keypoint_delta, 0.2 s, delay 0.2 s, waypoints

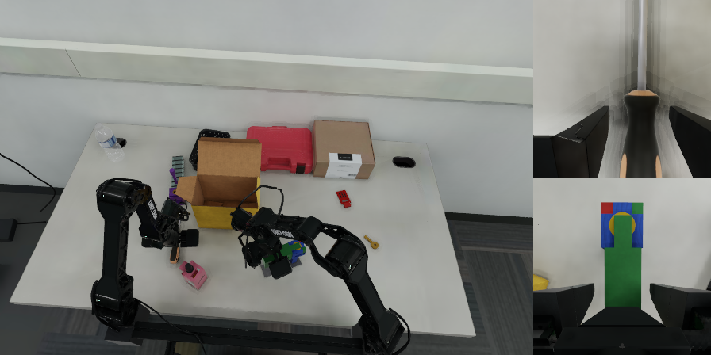R 55 989 366, 24 97 8, 34 -1 -94, 62. L -304 1115 451, -1 97 26, 100 0 3, 44. Camera 1136, 2 84 55, 100 -2 0

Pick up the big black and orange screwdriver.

R494477497501500498500500507 L500502502456501495545501498
